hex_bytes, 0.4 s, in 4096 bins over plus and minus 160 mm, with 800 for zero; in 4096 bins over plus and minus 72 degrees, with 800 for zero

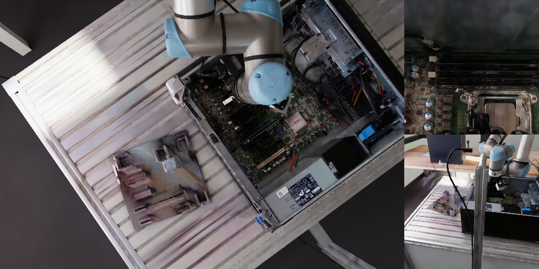R 95 1023 190, -10 99 14, 81 0 58, 5. Camera 1092, 0 100 7, 100 0 0

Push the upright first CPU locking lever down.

8C35D572A7FF7FF7FFFFF
